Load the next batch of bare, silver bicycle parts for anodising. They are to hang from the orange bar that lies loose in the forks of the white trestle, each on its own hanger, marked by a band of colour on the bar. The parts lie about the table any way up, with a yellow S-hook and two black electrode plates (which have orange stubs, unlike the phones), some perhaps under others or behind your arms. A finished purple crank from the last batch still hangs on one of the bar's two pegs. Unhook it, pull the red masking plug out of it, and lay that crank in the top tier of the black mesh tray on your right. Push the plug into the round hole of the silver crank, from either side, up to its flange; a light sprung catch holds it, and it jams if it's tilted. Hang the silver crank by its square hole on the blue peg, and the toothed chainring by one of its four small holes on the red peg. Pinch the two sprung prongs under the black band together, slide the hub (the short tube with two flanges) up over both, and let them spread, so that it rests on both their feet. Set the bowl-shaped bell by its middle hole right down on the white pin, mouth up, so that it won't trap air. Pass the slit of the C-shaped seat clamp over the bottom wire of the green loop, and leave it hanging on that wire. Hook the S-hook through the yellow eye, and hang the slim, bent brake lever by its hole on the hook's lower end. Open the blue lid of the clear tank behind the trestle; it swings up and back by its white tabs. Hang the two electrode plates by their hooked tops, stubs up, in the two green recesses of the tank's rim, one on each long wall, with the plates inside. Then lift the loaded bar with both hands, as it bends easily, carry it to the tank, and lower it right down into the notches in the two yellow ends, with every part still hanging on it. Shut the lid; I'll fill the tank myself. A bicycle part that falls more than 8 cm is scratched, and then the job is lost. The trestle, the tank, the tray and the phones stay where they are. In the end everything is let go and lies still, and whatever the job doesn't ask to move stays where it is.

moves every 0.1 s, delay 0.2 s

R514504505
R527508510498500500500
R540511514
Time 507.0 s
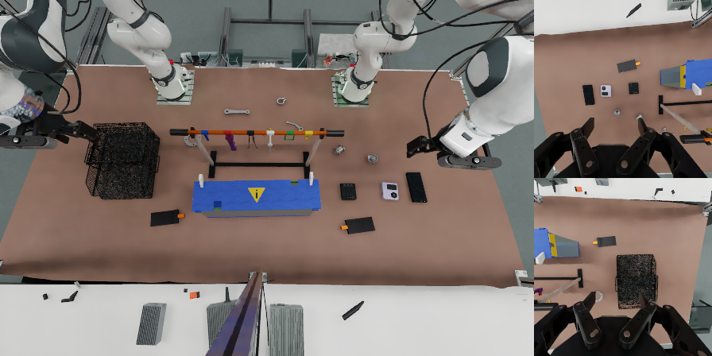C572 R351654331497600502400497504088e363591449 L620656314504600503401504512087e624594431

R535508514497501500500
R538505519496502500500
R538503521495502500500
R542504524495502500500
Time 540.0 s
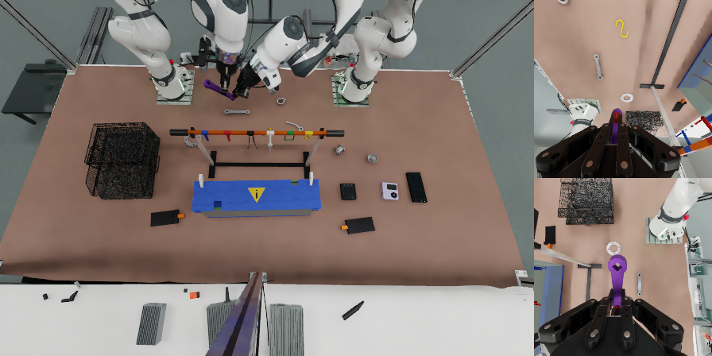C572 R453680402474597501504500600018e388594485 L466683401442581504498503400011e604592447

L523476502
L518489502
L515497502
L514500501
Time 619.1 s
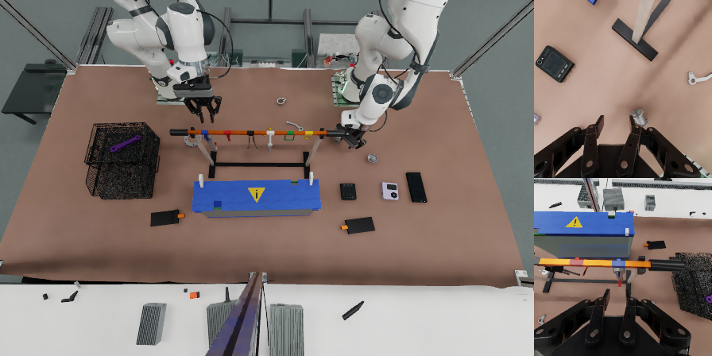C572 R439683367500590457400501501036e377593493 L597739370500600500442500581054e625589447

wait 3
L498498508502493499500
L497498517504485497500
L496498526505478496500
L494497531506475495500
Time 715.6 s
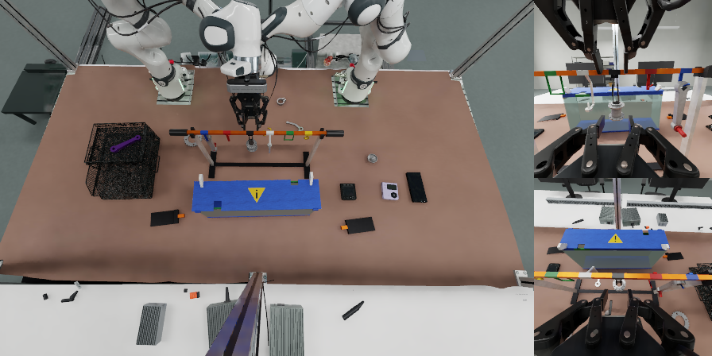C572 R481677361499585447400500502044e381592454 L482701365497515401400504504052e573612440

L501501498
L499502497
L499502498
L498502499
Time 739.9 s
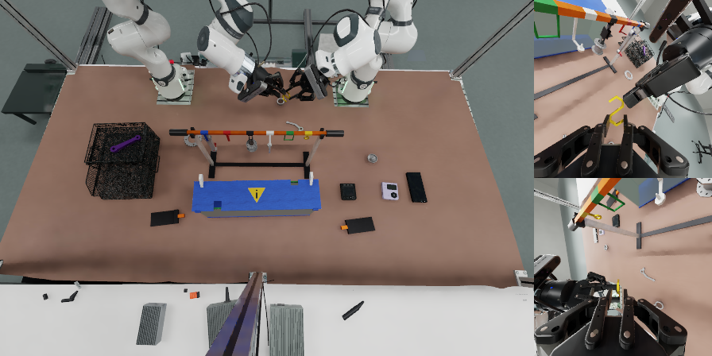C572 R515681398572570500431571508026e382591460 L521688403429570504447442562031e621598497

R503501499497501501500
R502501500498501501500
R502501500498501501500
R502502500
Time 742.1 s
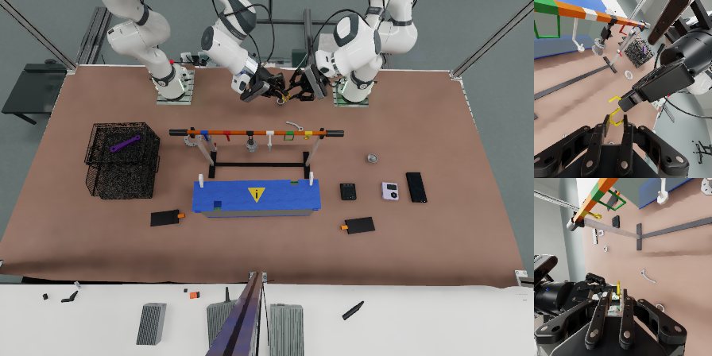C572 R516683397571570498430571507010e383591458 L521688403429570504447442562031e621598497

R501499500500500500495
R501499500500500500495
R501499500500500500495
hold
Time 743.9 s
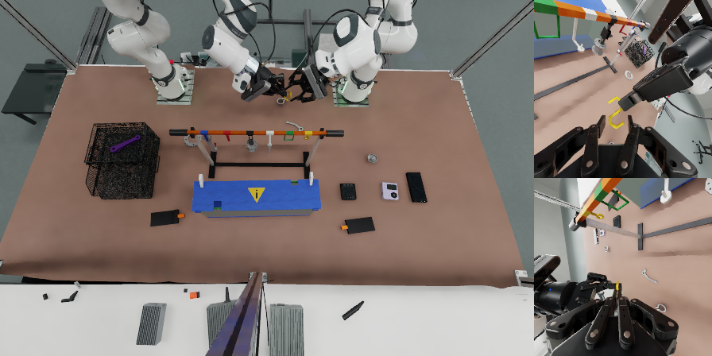C572 R517682397571570498430571508005e383591458 L521688403429570504447442562049e621598497

R496503500
R496502500
R496502500
R496502501
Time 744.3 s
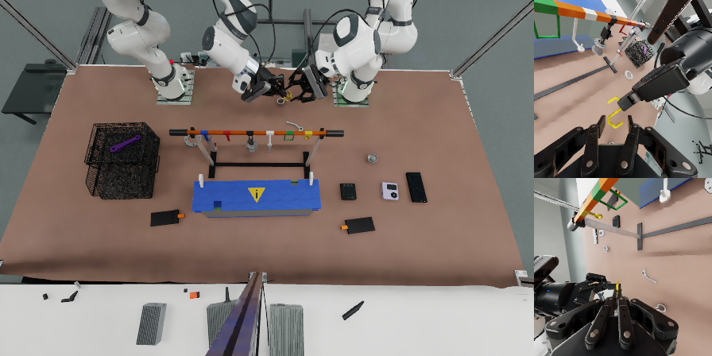C572 R517682397571570498430571508005e383592457 L521688403429570504447442562049e621598497

R496501500 L505495500
R497500500 L510490499
R498499500 L518482499
R498498500 L526474500
R498498500 L534465502
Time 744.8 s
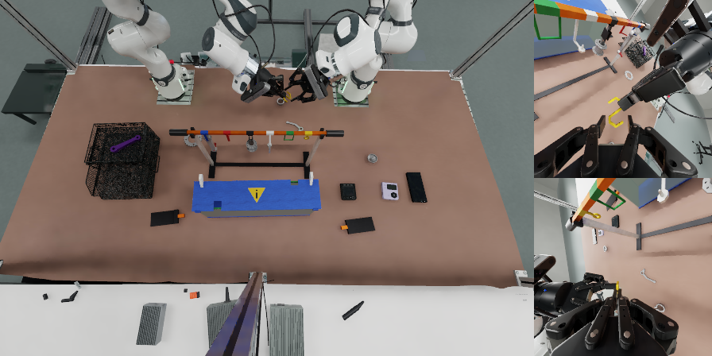C572 R517683397571571498430571508004e383592457 L522688402429570504447442562049e622598498

R498498500 L540458504
R498498500 L533467507
R498498500 L523478508
R498498500 L515491509
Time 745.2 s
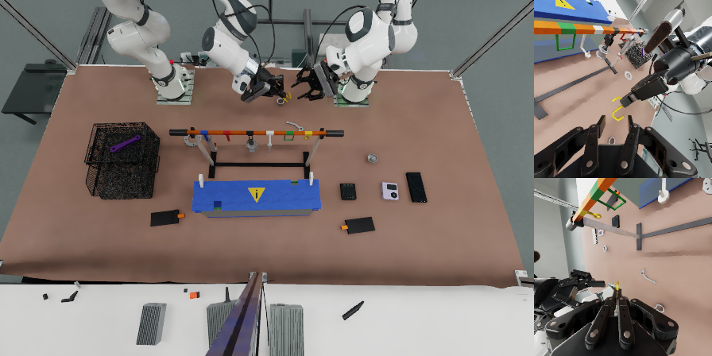C572 R517683397571571498430571507004e383592457 L530678400428569506448441562049e625599501

R498498500 L512499509
R498498501 L511501508
R499499501 L511501508
L509499506
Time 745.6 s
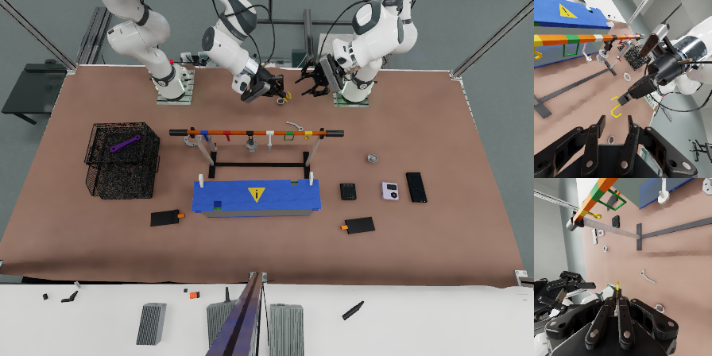C572 R517683397571570498430571507004e383592457 L531676400428569505448441562049e626602505

L507497504
L505496502
L502497501
hold
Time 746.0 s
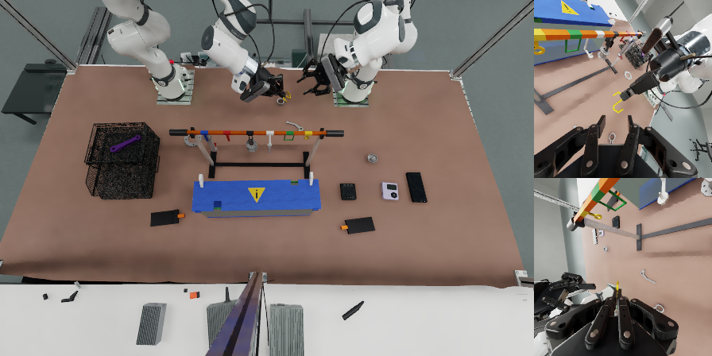C572 R516683397571571498430571507004e383591458 L533676402429570504447442562049e626603507

hold
L498501499
L498501499
L498501499
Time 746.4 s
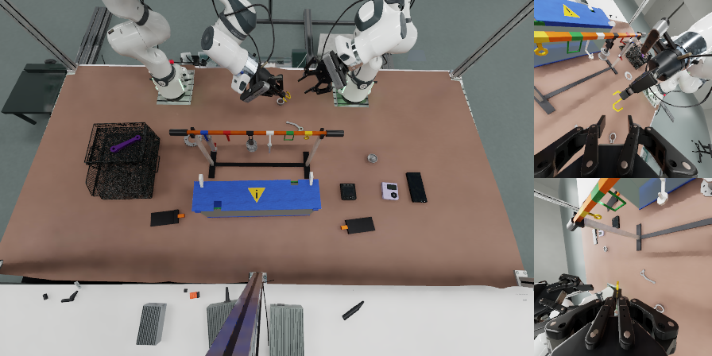C572 R516683397571571498430571507004e383591458 L534676402429570503446443562049e626605509

L498501499
L498501499
L498501499
L498501499
L498501499
R503501496496502503496 L513505496500501495500
R506502491492503505496 L527509493500501490500
R508504487489504508496 L540511491500501487500
R509505490491504506496 L531505491500500490500
R512508489490504506496 L532504492499500490500
R515509488489504506496 L535504492499500488500
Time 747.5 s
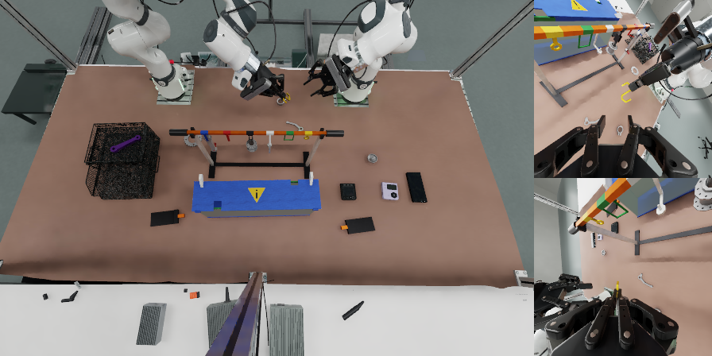C572 R516682395566575490425566504004e383591458 L544680400437578504441449563048e625604509

R517511485488504507496 L541505492498501486500
R517510489491503504496 L532501494498500490500
R518510489491502504496 L533501494498500489500
R521508488490502505496 L536503494498500488500
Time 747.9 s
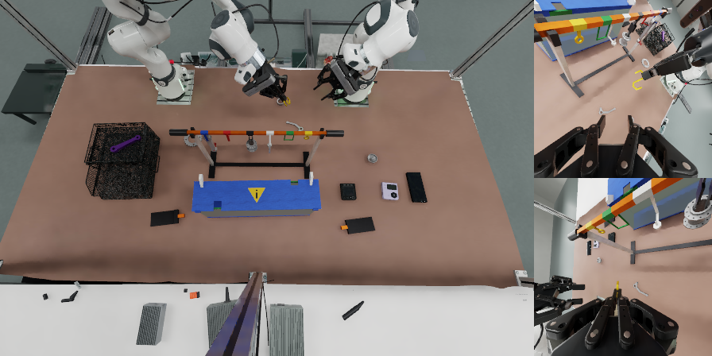C572 R517683391558578478420560501004e384592456 L555683397448585505436457564048e623604508

R523507486488503506496 L542504493498501486500
R522508489491501505496 L532501494498500489500
R523509489491501506496 L533501494497500489500e486507506
R523510487490501507496 L536502493497501488500
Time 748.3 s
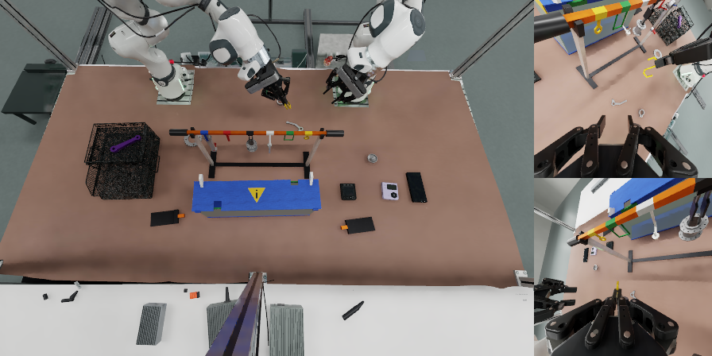C572 R518684388552579467416555498004e386593454 L566686395459591504431466564048e620604508

R523510485488503509496 L543504493497501485500
R522510489491502507496 L533502494497502488500
R523510489490502507496 L533502494497502488500
R524511487489502508496 L536504493496503487500
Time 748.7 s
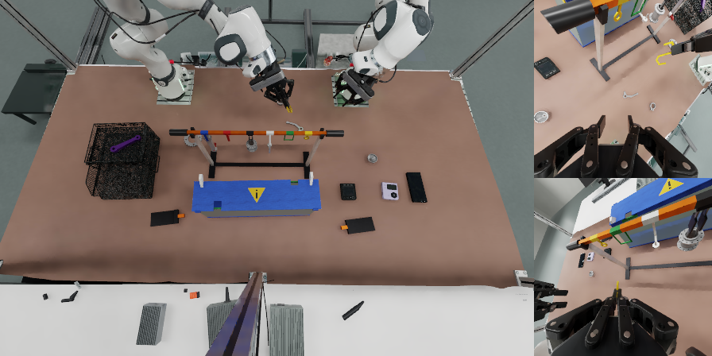C572 R520684384545579458412548497004e389594452 L577689393471596504427475564048e617604508

R524512485487503509496 L542506492496504485500
R523512488490501507496 L532504494497504488500
R524512488489501507496 L534505493497504488500
R523512486488502507496 L537507493497504486500
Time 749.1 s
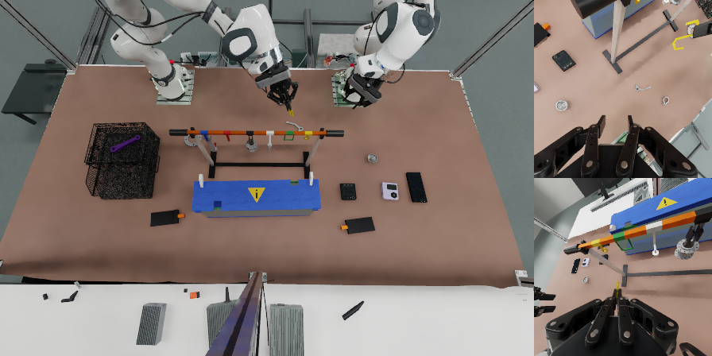C572 R522685381537578449409541496004e393596451 L589691391483599503425485564048e614604507

R523512484486503508496 L543509491497504484500
R523512488489502507496 L533508493497504488500
R526513486486502509496 L519506494497504492500
R528513482483503511496 L508504495497504496500
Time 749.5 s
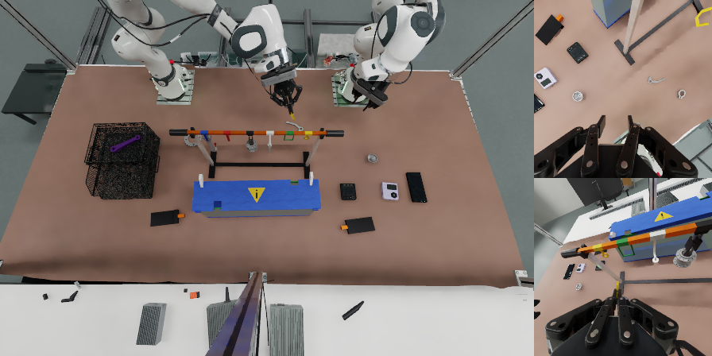C572 R524685377529575441406533496004e398599450 L600693389496600503424496565048e611604506

R530514478479504513496 L503502495497504497500
R534515477478505514496 L502502495497504498500
R532514483483503510496 L502502495497504498500
R532514484484502509496 L502502495497503499500
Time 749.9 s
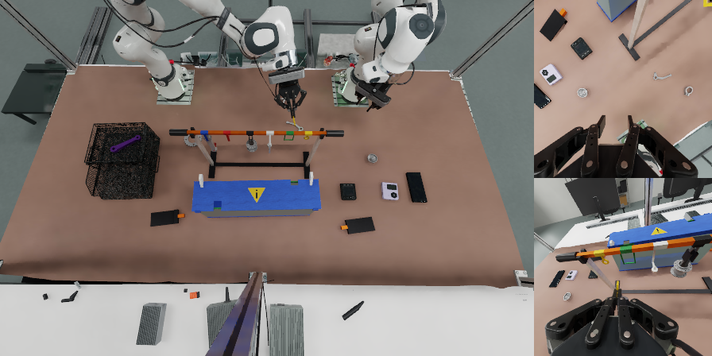C572 R525686372516568428402520498004e406603449 L601693389499600503424497565048e610605506

R529512483484502508496 L502501496497503499500
R526510483483502508496 L501501497
R524509489487501506496
R524509492488500506496
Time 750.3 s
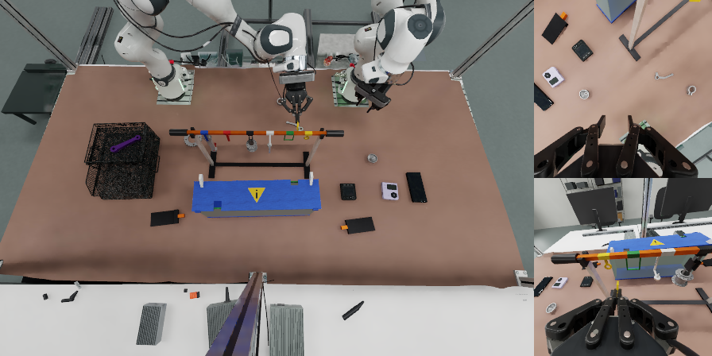C572 R529688367506560420401511501004e415610448 L602694388500600501426499568048e609605506

R523508493488500506496
R522507492488500506496
R522508492488499507496
R523508492487499507496
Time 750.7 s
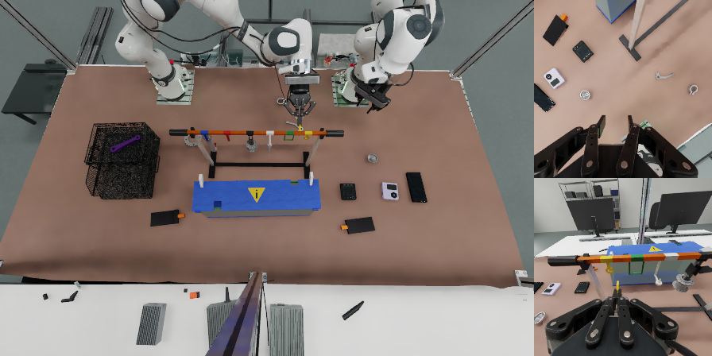C572 R531689364501554416400506503004e420615448 L602694388500600500427500568048e609605506

R522508493489499507496
R521508496491498505496
R519506499493497504496
R517505500493496504496
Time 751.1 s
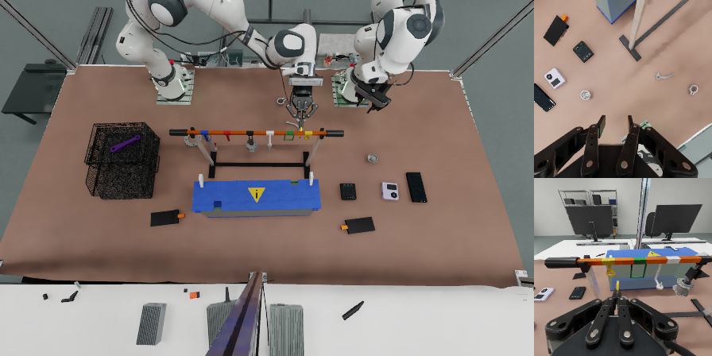C572 R532690362496549413400503506004e424619449 L602694388500600500427500568048e609605506

R515504501494496504496
R515504502494496504496
R514506503495497503496
R510505502497498502496
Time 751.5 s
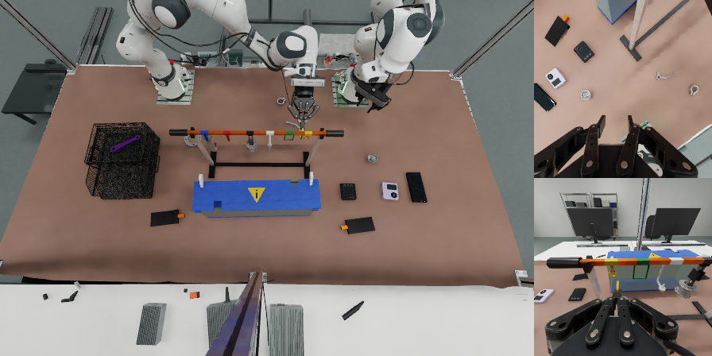C572 R534690361497547412400502504004e426621449 L602694388500600500427500568048e609605507

R506503500
R501500498
R499498497
R497497498
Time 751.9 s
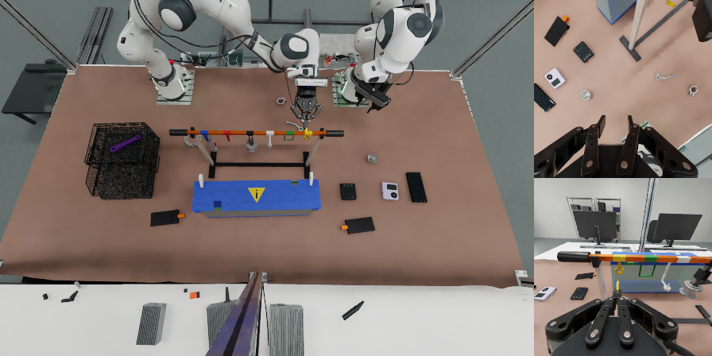C572 R537692362498544410400500503004e428624450 L602694388500600500426500568048e609605507

R497499500
R497500501
R497500501
R497500501
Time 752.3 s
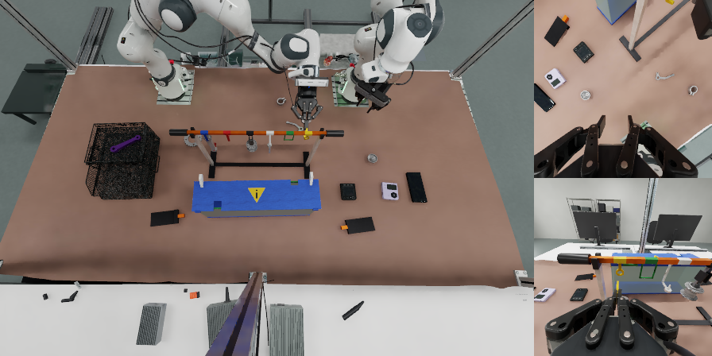C572 R537691361497543410400500503004e428624450 L602694388500600500427500568048e609605507

R497500501
R497500501
R497500501
R497495496
R496490491
R497491489
R498495489
R500500491
R502503495
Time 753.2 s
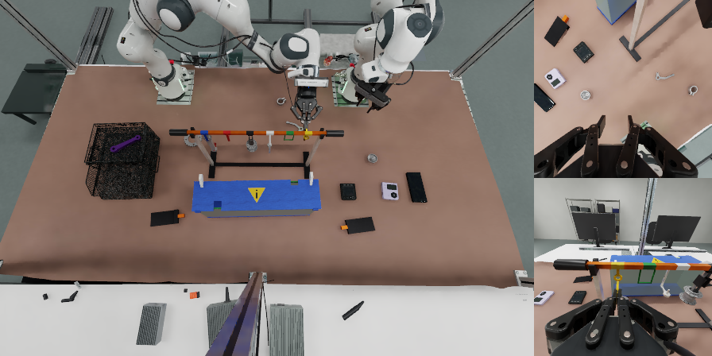C572 R535688358496543410400500504004e427623449 L602694388500600500427500568048e609605507

R503504498
R504504500
R504503501
R503503501
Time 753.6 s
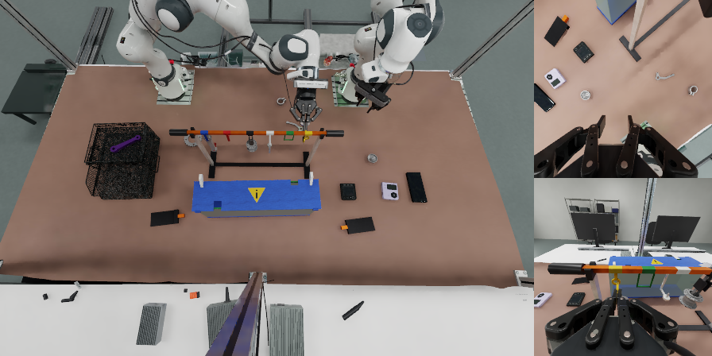C572 R535688357497543410400500504004e427623448 L602694388500600500427500568048e609605507

R502503500
R501503500
R500503499
R500503500
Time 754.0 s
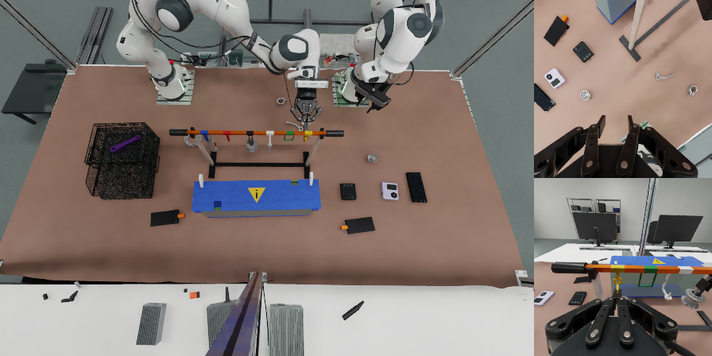C572 R536688357498544410400500502004e427623448 L602694388500600500427500568048e609605507

R500502500
R500502500
hold
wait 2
R501502498
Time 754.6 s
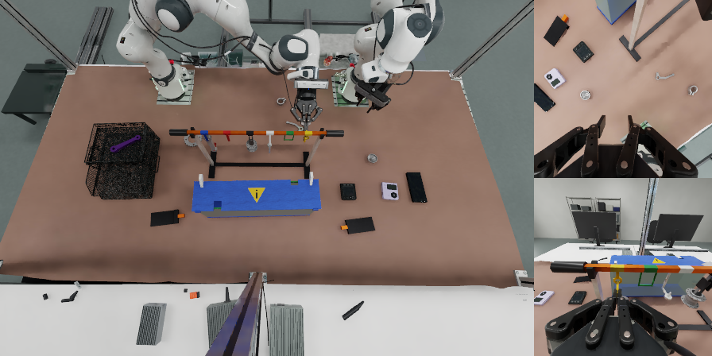C572 R536688357498544410400500503004e427623448 L602694388500600500427500568048e609605507

R501502496
R501502496
R501501497
R502500498
R502499499
R502499499
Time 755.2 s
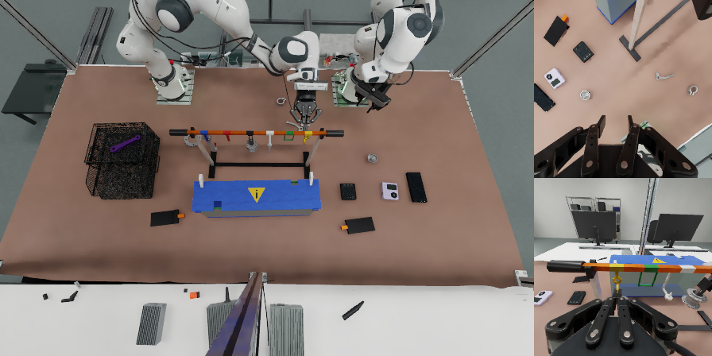C572 R535689356497544410400499503004e427623448 L602694388500600500427500568048e609605507

R502499499
R502499499
R502499499
R502499499
R502499499
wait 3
R500501498
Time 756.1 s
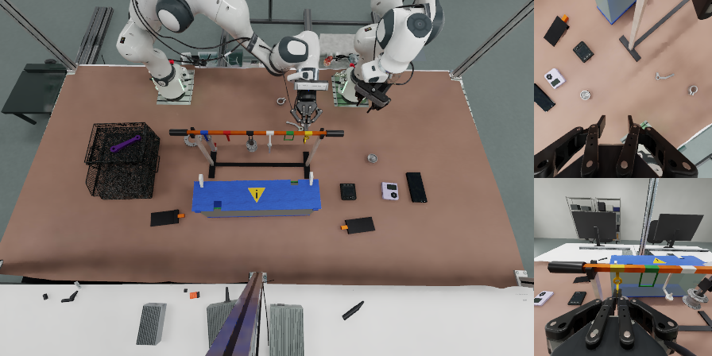C572 R536689356498544410400500503004e427624448 L602694388500600500427500568048e609605507

R500501496
R499501497
R500501498
hold
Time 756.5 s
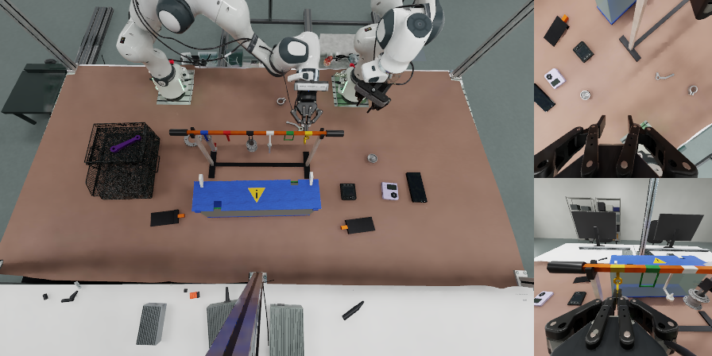C572 R536689355497544410400500503004e428624448 L602694388500600500427500568048e609605507

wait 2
R500500498
R500501496
R500501496
R500501497
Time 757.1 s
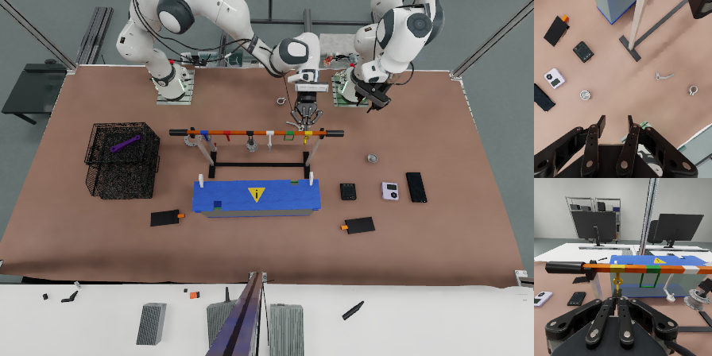C572 R536689355497544410400500503004e428624447 L602694388500600500427500568048e609605507

hold
hold
hold
R500501498
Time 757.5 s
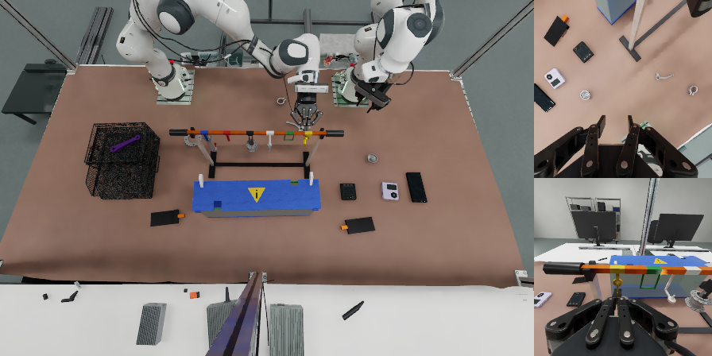C572 R536690354498544410400500503004e428625447 L602694388500600500427500568048e609605507

R499503495
R499503495
R500502496
hold
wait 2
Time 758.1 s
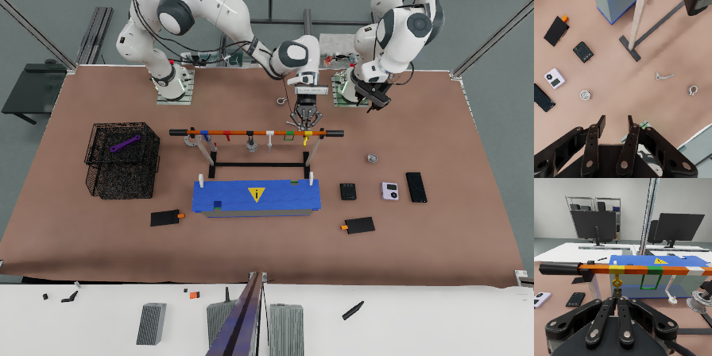C572 R536690353498544410400500503004e428625446 L602694388500600500427500568048e609605507

hold
R500501498
R500502496
R500502496
R500502496
R500501498
hold
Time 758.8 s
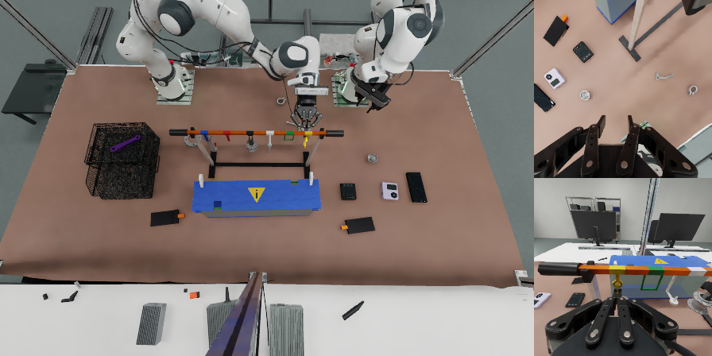C572 R536691352498544410400500503004e428626446 L602694388500600500427500568048e609605507

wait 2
R499501500
hold
R499502500500500500522
R499501500500500500522
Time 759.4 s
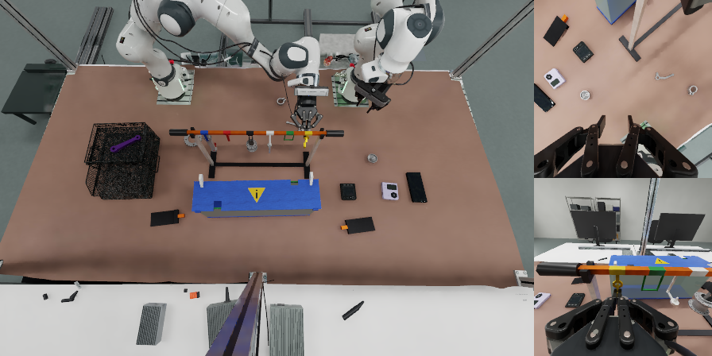C572 R536691352498544410400500503004e428626446 L602694388500600500427500568048e609605507

R499501500500500500522
R499501500500500500510
hold
hold
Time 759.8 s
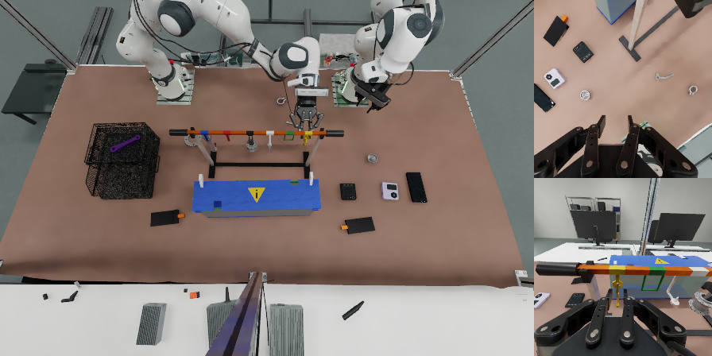C572 R536691351498544410400500503026e428626446 L602694388500600500427500568048e609605507

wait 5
R500495510
R500491519
R499491519
R498487524
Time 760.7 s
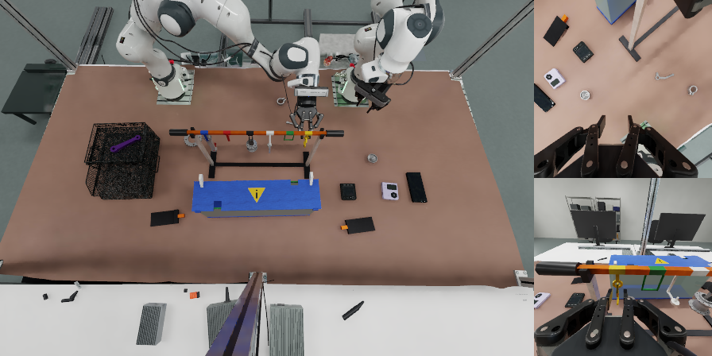C572 R536691352498544410400500502026e429626446 L602694388500600500427500568048e609605507

R495485525
R492484524
R490484523
R488486521
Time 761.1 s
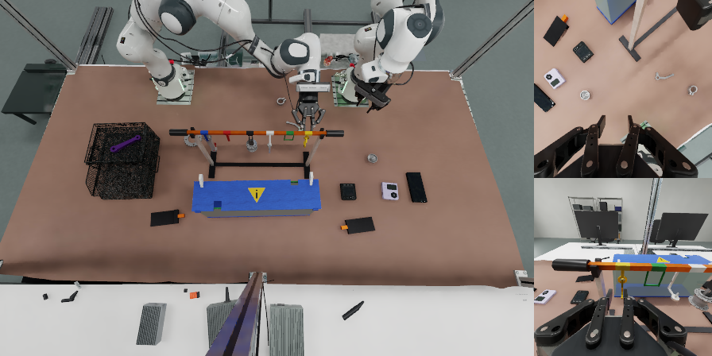C572 R539690357500545410400500501026e429625448 L602694388500600500427500568048e609605507

R488487519
R488489517
R488489517
R488489517
